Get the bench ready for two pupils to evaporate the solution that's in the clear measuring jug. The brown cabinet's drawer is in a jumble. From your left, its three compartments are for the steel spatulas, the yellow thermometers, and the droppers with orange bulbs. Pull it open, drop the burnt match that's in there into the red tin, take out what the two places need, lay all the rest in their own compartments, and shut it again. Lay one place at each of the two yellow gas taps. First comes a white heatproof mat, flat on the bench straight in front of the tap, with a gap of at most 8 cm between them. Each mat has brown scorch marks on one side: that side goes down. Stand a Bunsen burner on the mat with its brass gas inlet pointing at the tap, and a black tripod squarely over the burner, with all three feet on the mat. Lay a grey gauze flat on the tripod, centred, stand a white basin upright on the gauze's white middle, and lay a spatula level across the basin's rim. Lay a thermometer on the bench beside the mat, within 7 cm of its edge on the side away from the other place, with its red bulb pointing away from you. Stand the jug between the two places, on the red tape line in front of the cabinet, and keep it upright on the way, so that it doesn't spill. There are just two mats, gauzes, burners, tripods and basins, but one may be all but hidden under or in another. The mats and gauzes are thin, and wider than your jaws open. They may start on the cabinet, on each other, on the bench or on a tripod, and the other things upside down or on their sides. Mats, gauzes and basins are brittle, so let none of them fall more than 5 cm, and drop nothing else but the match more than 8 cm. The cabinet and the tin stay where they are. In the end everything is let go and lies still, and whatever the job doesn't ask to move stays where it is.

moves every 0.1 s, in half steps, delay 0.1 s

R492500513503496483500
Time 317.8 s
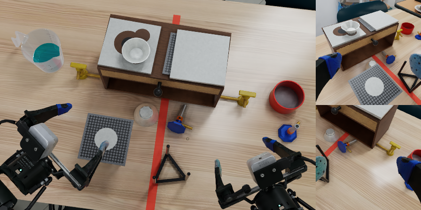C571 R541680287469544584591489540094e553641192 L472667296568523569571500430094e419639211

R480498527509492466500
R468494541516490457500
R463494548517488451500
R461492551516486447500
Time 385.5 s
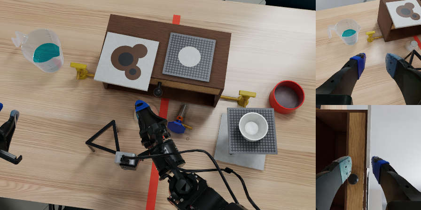C571 R489692316453501588500400501026e545658239 L435664302535551579591500459027e407616212

R503496506
R503496506
R503496506
R503496504e495502493
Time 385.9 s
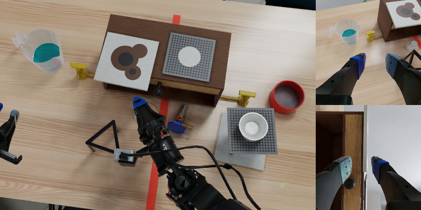C571 R490692316453501588499400501026e544658240 L435664302535551579591500459027e407616212

R502496502e495504493
hold
hold
hold
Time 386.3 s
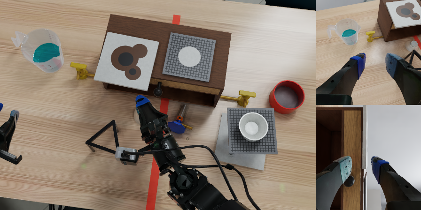C571 R491691317454500589500400501026e544658240 L435664302535551579591500459027e407616212

hold
R486498524
R475498550
R474494557
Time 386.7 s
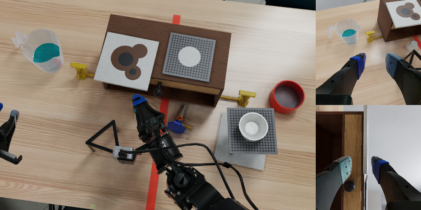C571 R487691321453500588501400501026e541658242 L435664302535551579591500459027e407616212

R484498551
R494502525500502498474
R502500510500502500474
R505500503500502500488
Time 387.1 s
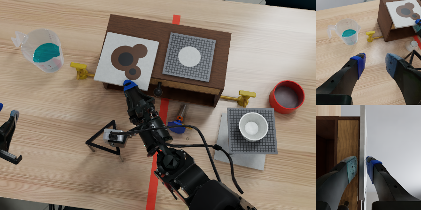C571 R484691326453500588500400500006e535658247 L435664302535551579591500459027e407616212

R507500503500502500495
R505500503500502500495
R505502503498502500495
R504484501
R504466501
R502458502
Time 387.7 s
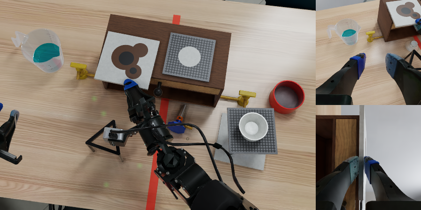C571 R485689327454502589499400502006e537658247 L435664302535551579591500459027e407616212

R498460498
R498474498
R500490500
hold
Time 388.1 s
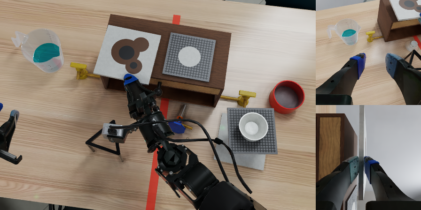C571 R485684327454502589500400502006e541657246 L435664302535551579591500459027e407616212

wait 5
L521506495512506512500
L543512491524512523500
L572516483529518528500e520540485
L582514481533522533500e524552484
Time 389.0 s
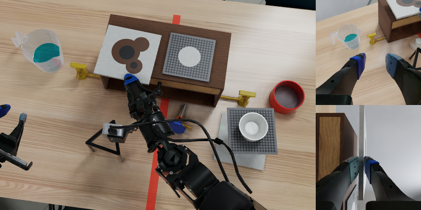C571 R485684327454501589500400502006e541657246 L441667301533545583586522453027e408619212

L586512483537522531500
L584514483537522533500
L584518481535520533500
L580520482533518533500
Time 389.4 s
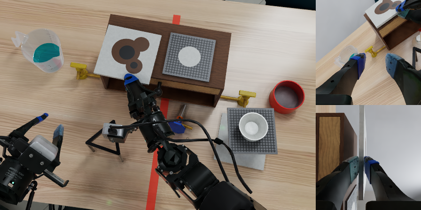C571 R485684327454501589500400502006e541657246 L459669297538529588566557452027e413629211

L578524482534518535500
L578522482536520535500
L576524482534520535500
L576524482534518535500
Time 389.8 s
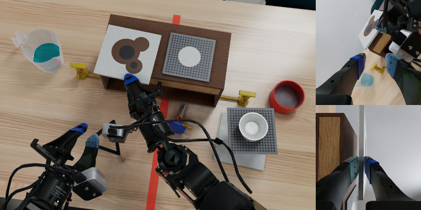C571 R485684327454501589500400502006e541657246 L475673294545517588540584464027e418639212

L543518489517510520500
L512510496
hold
hold
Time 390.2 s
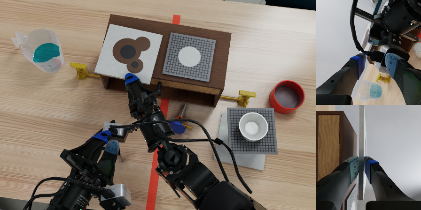C571 R485684327455501589500400502006e541657245 L481675292548514587531590469027e421641212

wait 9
L475492496
L448486492
R502482488492502511495 L427476485
R504466475484506525495 L416470481
R507452465476510538495 L430474482e473436484
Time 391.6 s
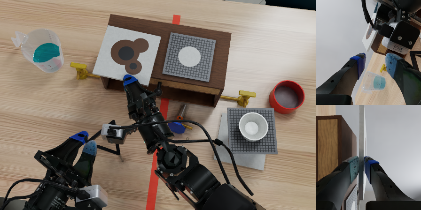C571 R485681324455503589508401507006e543658242 L466671290546514588531590469027e415633212

R508444458470510543495 L451480485e496458474
R507438456471510545495 L476488491
R508436458471510547495 L495496497
R508446460471510547495 L504496497
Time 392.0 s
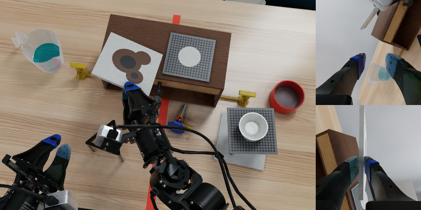C571 R486670316461509591541413526006e547658233 L460669289547514587530590469027e412626209

R509454464471508545495 L504496497e523508476
R509466468468508543495 L504496497e528510471
R510472474470510543495e488502459
R511484480471510545495e484504460
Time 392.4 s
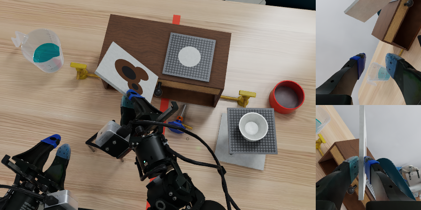C571 R488663309463517591568438539006e547658226 L460669289546514588531590469027e415627206

R510492484469510545495
R510496486471510545495 Le523510480
R510496486471508545495 Le525510478
R510498488471508545495
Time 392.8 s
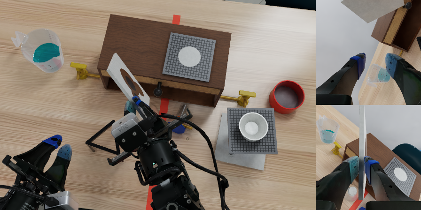C571 R490662306462526589586474544006e545658219 L460669288547514587531590469027e416628205

R511496490471510545495
R510496488471510545495
R512496488471510545495
R512498488471510545495 Le518508487
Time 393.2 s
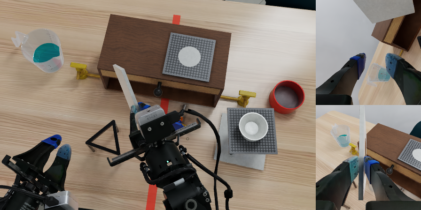C571 R492662303459533585591513539006e542658214 L460669288547514587531590469027e417628204

R510498488471510545495 Le518508487
R510498488471510545495
R511498490471510545495
R514506496471512545495
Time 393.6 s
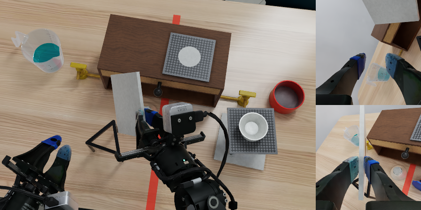C571 R494663300453537580583549525006e539658211 L460669288547514587531590469027e419628203

R514512502471512545495
R513522506471510545495
R514528510471510545495
R517536516469510545495 Le513506492
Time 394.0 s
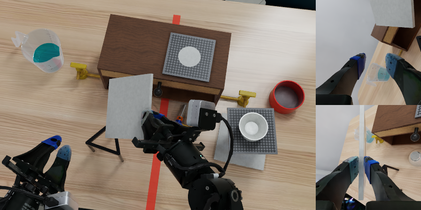C571 R497666301447538576563577506006e535658210 L460669288547514587531590469027e420629202

R517538518469510545495e503506518 Le513506492
R517536522471510545495e506506523 L529508506504500501500
R519538521472510543495 L564518508507502505500
R515530518477508536495 L593526510505502505500
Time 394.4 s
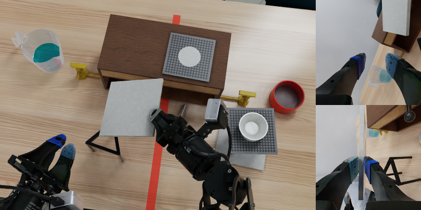C571 R500674304441536572535592482006e533659213 L466670289548512587528592472027e424634202

R508522513482506527495 L605534512505504505500
R504508510492502515495 L591528510505504503500
R499498506499500506495 L568524508503502504500
R498494502 L535516503
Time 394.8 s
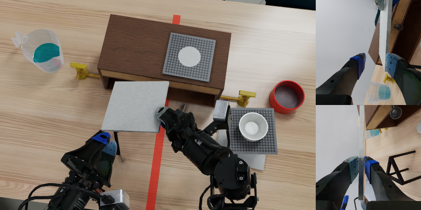C571 R501678306439537570524593473006e532660215 L484674291549510586522595476027e433643204

R498492502 L512510500
R496492503e488500500 L502508498
R496492503e488500500 L502506498
R498494502 L502506498
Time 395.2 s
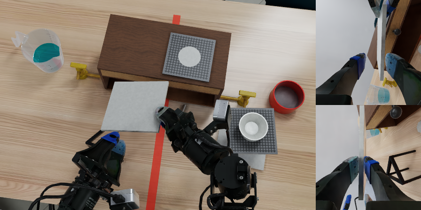C571 R501677306438536570523593473006e531660215 L485675292549510587523594476027e435645204

L502506498
L502506498
L502504500
hold
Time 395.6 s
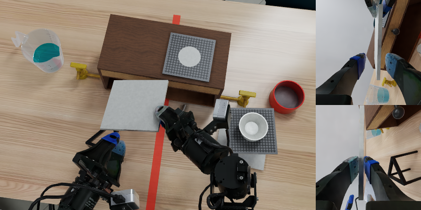C571 R501677306438535570523594473006e531660215 L485676291549511586523594475027e435645204

hold
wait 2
L509510519498498498500
L518520540
L521514543
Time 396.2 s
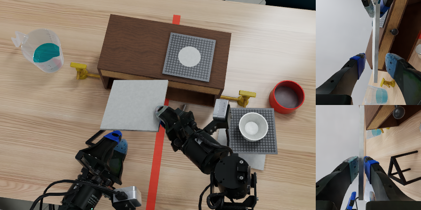C571 R501677306438535570523594473006e531660215 L487677295549511586523594475027e437648206

L518508538
L511504521498498500472
L503502508498498500472e492504511
L502500500500500500487e487500508
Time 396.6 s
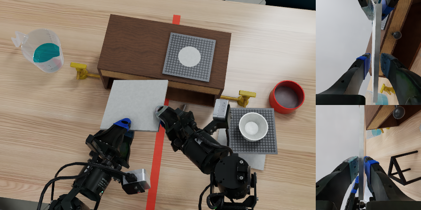C571 R501677306438536570523593473006e531660215 L489679300547512587524593474006e440652211

L502498498500502500495
L502500498500502500495
L500500498500502500495
hold
hold
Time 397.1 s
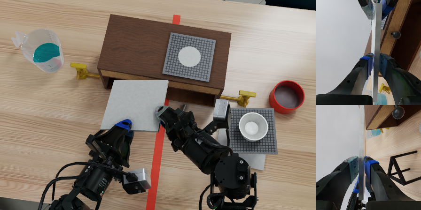C571 R501677306438536570523593473006e531660215 L489679300548512587524593474006e439652211

hold
hold
R500500500500500502521
R500500500500500500521
R502502500500500498514
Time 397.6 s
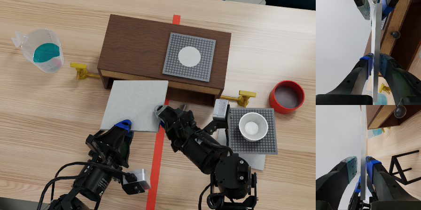C571 R501676306437534570522594474024e531660215 L489679300548513587523593473006e438652211

R502504498
hold
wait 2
R523490476
R541478453
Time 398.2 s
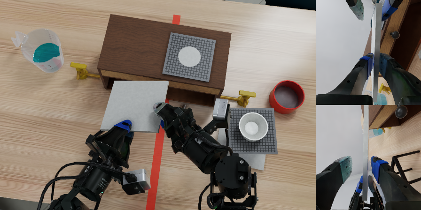C571 R502675305437533570522594475025e532659213 L489679300548513587523594473006e438652211

R550480446
R545480451
R526488472e486492476
R511496490e481500495
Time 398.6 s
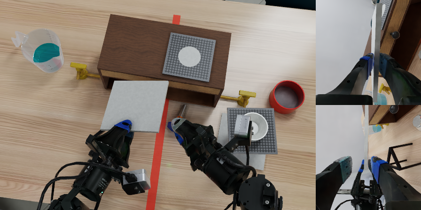C571 R510672295438535570523593473025e534657206 L489679300548513587523594473006e438652211

hold
hold
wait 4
L473518506497500507495
L443534513494502511495
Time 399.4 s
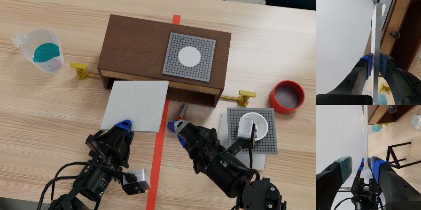C571 R510671295438535570523594474025e532657206 L489679300549513586523593473006e436652212

L410556520489504518495
L396562524487506522495
L389566527486506524495
L391564527485506523495
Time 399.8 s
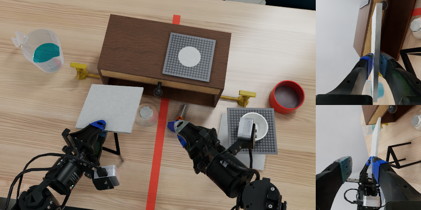C571 R510671295438535570523594474025e532657206 L470692303551528582509593463006e428650217

L389564529487504522495
L389564527487504522495
L412566522488502516495
L438564518494500511495
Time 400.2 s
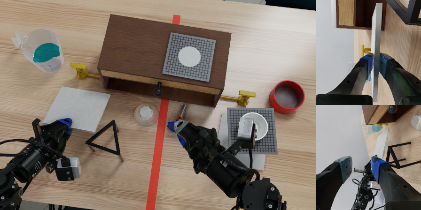C571 R510671295438535570523594474025e532657206 L450705308549542576494589455006e422650225

L471552511497500505495
L490542502
L500522500498500500514
L498506502500498500505
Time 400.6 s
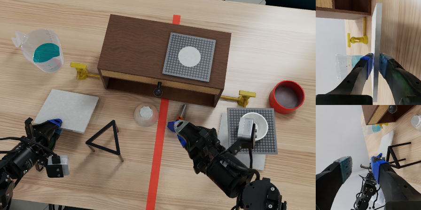C571 R510671295438535570523594474025e532657206 L446713309548544576492588454008e423652230

hold
hold
hold
hold
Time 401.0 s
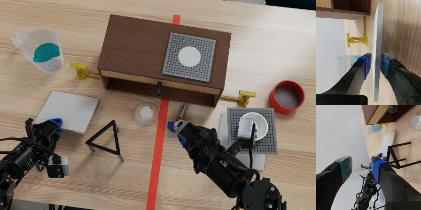C571 R510671295438535570523594474025e532657206 L446713309548543576492589454011e423652230

hold
L499516496488500502510
L499530492476500504510
L499534492473500506514
L497532494475500506509
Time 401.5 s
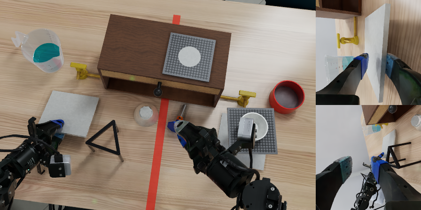C571 R510671295438535570523594474025e532657206 L447718307547554570492581442024e423652231

L494518475483502505506
L491506455490502504500
L491466453494502501500
L495424468
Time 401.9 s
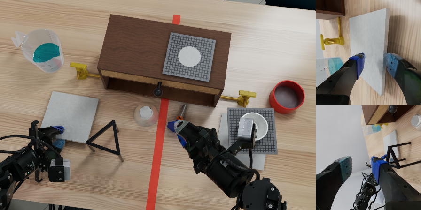C571 R510671295438535570523594474025e532657206 L446719300547562563490575435030e421650229

L499436494
L506474499
hold
L499502496
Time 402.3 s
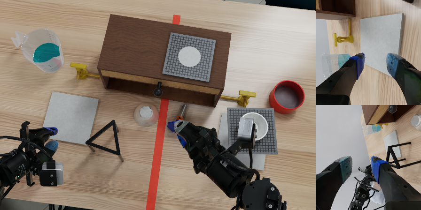C571 R510671295438535570523594474025e532656205 L445711300547560565489577437030e417645223

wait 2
R521500495502506486500 L520470497493490495500
R541498492503510469500 L538440498490482487500
R561496487505514455500 L565404502490476477509
R568492483506516448500 L573392501486470476509
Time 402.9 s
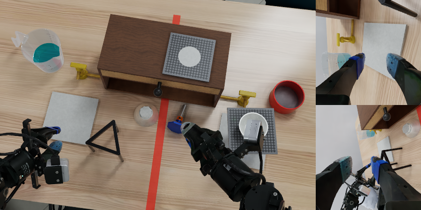C571 R517671294449543575539589475025e534654202 L451702299542563565504571429034e419644219

R574492480506514446500 L587402501488468472509
R574490480508510444500 L591416502487464470505
R576490480510506444500 L593448502483462468507e569542489
R574488480510500446500 L596466505485462466505e569540503
